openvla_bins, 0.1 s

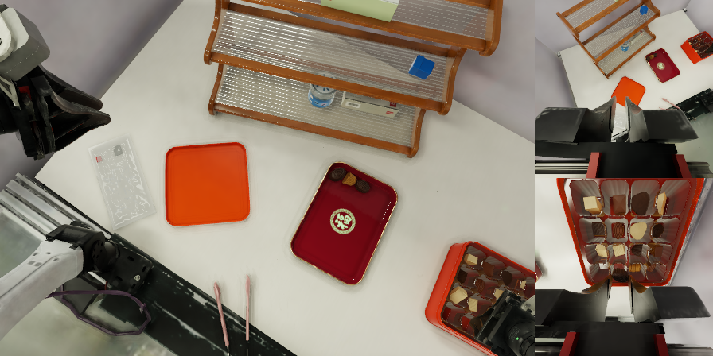R 407 276 637, 19 -7 98, 87 47 -13, 30. L -214 -85 427, 72 -34 60, 56 79 -23, 20. Camera 762, 1 -27 -96

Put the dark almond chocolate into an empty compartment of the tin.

128 128 128 128 128 128 71 128 128 128 128 128 128 58
